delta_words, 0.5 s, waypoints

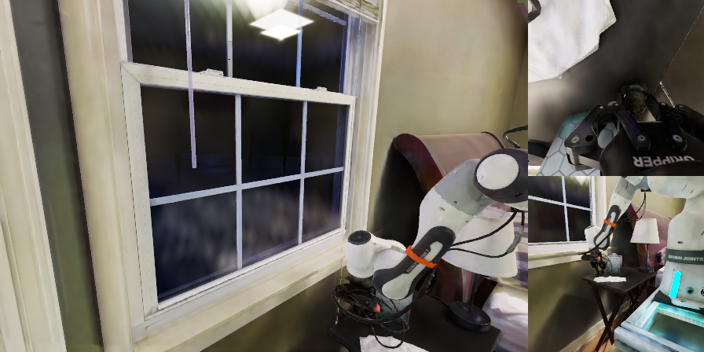R 365 664 810, 19 96 22, -76 0 65, 46. Camera 680, 0 20 98, 100 -1 0

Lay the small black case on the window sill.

R left 3 up 47 near 8 ccw 1 close 39
